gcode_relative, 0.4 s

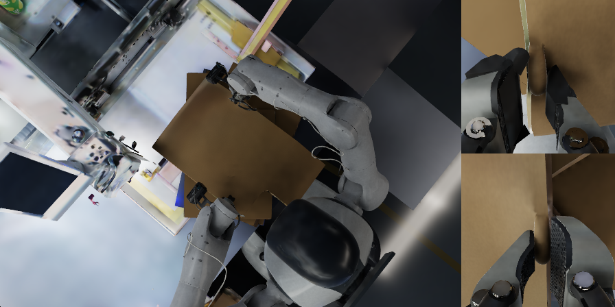R 490 -241 170, 0 10 -100, 3 -99 -10, 9. L 289 81 168, 0 -11 -99, 3 -99 11, 9. Camera 349 -16 1540, 3 -4 -100, -77 -64 0

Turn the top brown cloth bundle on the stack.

T1 G91 G1 X1.9 Y25.3 Z-9.7 A-0.1 B-0.4 C8.1 S0.0
T2 G91 G1 X-41.6 Y-5.7 Z-10.6 A0.1 B0.3 C8.2 S0.0
